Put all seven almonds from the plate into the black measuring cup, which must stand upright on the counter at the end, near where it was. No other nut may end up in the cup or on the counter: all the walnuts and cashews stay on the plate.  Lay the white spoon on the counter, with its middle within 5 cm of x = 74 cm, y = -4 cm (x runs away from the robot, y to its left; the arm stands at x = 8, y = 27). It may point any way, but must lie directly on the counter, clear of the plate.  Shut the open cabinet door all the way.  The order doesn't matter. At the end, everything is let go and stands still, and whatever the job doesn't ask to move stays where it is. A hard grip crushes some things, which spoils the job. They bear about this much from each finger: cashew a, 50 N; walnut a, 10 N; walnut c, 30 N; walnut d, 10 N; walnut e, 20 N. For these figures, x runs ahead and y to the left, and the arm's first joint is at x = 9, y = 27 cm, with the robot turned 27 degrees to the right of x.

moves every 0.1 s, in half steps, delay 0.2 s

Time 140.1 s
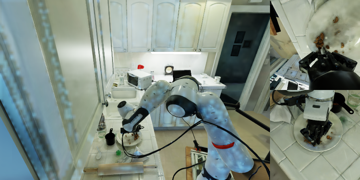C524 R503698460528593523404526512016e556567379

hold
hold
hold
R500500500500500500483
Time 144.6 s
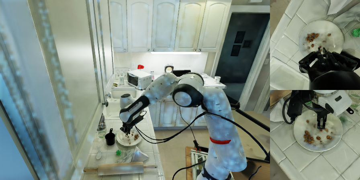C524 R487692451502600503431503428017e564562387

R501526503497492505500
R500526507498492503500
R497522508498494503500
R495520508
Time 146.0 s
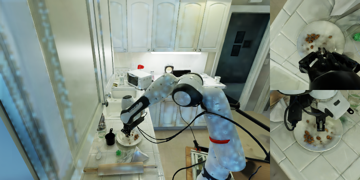C524 R488695450500600501435500424017e564563388

R495500504
R493498503
R493498503
R493498503
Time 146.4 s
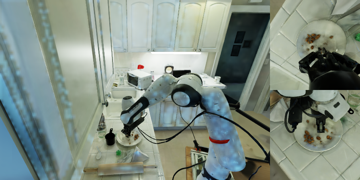C524 R488696450500600501435500424017e564563388

R495498504
R495498504
R495498504
R495498504
R495498504
R496498502
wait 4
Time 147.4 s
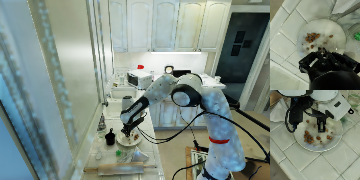C524 R487696451499600501435500424017e563564389

R500506500
R500510500
R500516500
R500518500
R499516502
R499514502
R499508502
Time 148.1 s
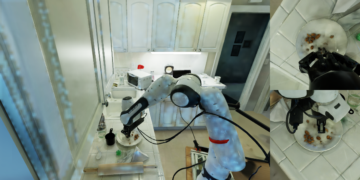C524 R488698450500600500435500424017e563564389

R497504501
hold
hold
hold
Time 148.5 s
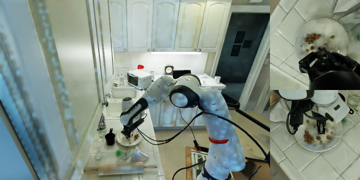C524 R488699450500600500435500424017e562565389

hold
R499502502500500500482
R499502502500500500482
R500502500500500500485
R500502500500500500492
R500502500500500500492
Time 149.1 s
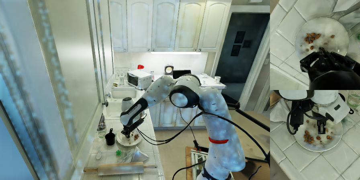C524 R487699451500600500435500424008e562565389

R500502500500500500492
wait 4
R498478499
R495456497
R468432487501494498492
R448414474499488497492
R424402456499480494492
R409398449499476494492
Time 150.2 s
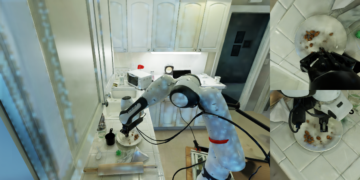C524 R482694451498600501437499423008e562565388

R411416453502476494492
R419436460503478492492
R427456470503480492492
R453478484504486490492
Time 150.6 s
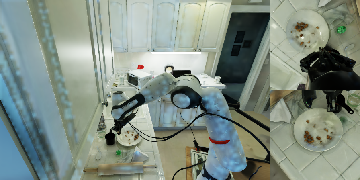C524 R467681442496600499446497416008e561565386

R449494487504486490492
R445504486504484490492
R457502489504486490492
R472512496504490490492
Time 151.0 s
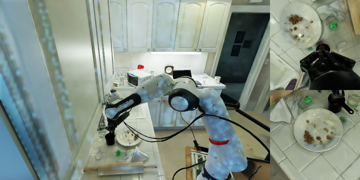C524 R457679438496600499452497412008e557568386

R487520501504494490492
R501530506505498492492
R507534504505498492492
R510532504504498493492
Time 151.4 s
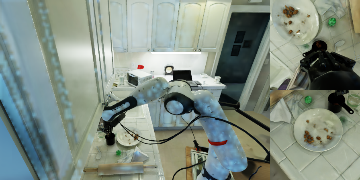C524 R452683437497600498455497411008e553573386

R507518504505498496492
R504514505507498497492
R505510503507498497492
R506510502507498497492
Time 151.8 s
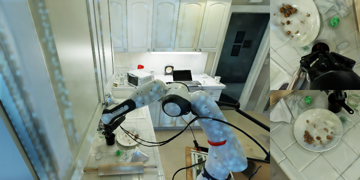C524 R453689437499600498455498411008e551575387

R508510503505498496492
R511512502505500496492
R511512502
R509508501
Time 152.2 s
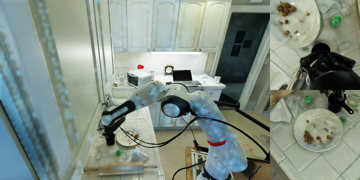C524 R453691437499600498455498411008e550576387

R509502501
R509498501
R509494501
R509492501
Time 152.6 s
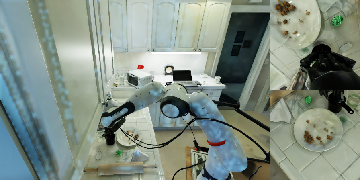C524 R453693437499600498455498411008e550577387

R509492501
R509492501
R509492501
R507492500
R507492500
R507492500
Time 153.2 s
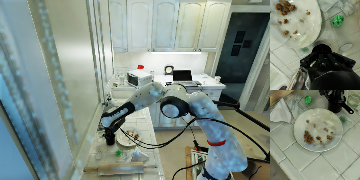C524 R453693437500600499456499410008e550577387

R509492501
R509494501
R509494501
R507496500
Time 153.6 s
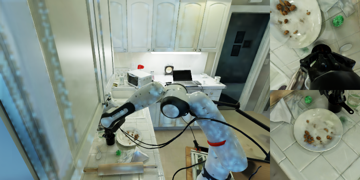C524 R453693437500600500456500410008e550577387

R506496502
R506496502
R504496500
R504496500
R504496500
R504496500
R504496500
R504496500
R504496500
hold
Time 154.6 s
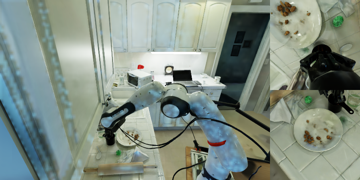C524 R454693437500600500456500410008e550576387

hold
hold
hold
hold
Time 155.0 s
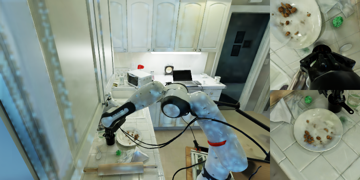C524 R454692437500600500455500411008e550576387

R500502500500498500514
R500502500500498500507
R498500499500498500506
hold
hold
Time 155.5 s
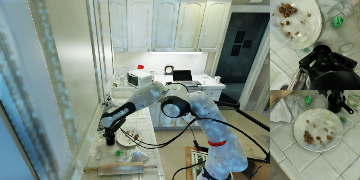C524 R455692437500600501455501410014e550576387

hold
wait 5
R502474501
R503448499
R514426497499500502540
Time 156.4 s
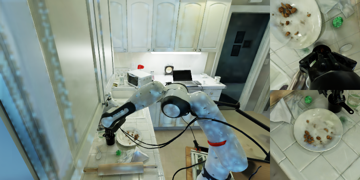C524 R454692437500600501456501410014e551575386

R527412491498500499540
R560432484498500496540
R588456478498500496540
R604478474496500495540
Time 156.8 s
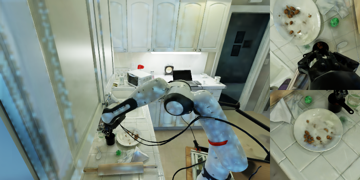C524 R455681437498600502456501410036e555570385

R613488472498500496540
R610488473498498499534
R611488471500496500525
R584488476500496500516
